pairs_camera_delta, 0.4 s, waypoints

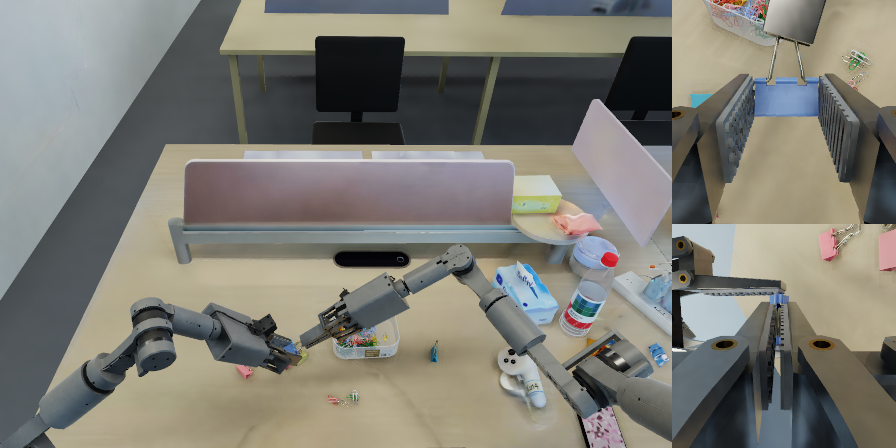R -51 222 933, -85 50 15, 42 49 76, 3. L -92 245 926, 54 37 76, 52 56 -64, 33. Camera 918, 1 -76 -65

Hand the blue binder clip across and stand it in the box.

R: position x=+2 y=-2 z=+0 rotation rx=+0.2 ry=-0.2 rz=+0.0 grip=-3 | L: position x=-1 y=-2 z=-3 grip=+10
